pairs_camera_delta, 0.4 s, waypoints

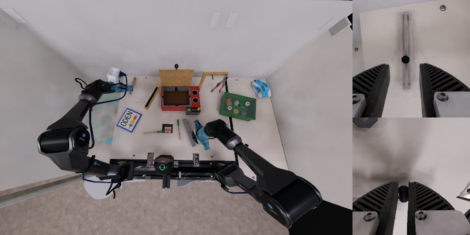R 118 123 649, -17 33 93, 33 91 -26, 12. L -326 -203 699, 10 -31 94, 98 19 -4, 35. Camera 691, 1 -28 -96

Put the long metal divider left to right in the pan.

R: position x=-9 y=+3 z=+10 rotation rx=-0.1 ry=+1.4 rz=+4.9 grip=-12 | L: rotation rx=+0.0 ry=-0.1 rz=+0.0 grip=-1
